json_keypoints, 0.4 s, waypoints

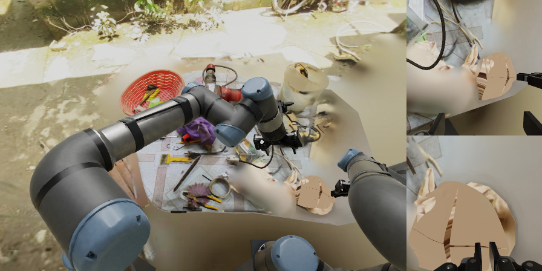R 251 -566 73, 8 39 -92, -19 -90 -40, 13. L 319 -307 265, -10 -46 -88, -18 -87 47, 87. Camera -105 -34 973, 57 0 -82, 3 -100 1
{"right": {"points": [241.3, -613.2, 183.0, 254.5, -551.4, 79.6, 248.0, -581.2, 66.4]}, "left": {"points": [330.4, -251.6, 371.1, 309.3, -353.0, 290.2, 328.4, -260.3, 240.0]}}

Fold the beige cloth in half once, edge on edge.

{"right": {"points": [226.8, -677.1, 251.3, 248.6, -575.3, 176.1, 232.5, -650.0, 125.9]}, "left": {"points": [330.3, -252.3, 371.0, 309.0, -353.8, 290.1, 328.1, -260.7, 239.8]}}
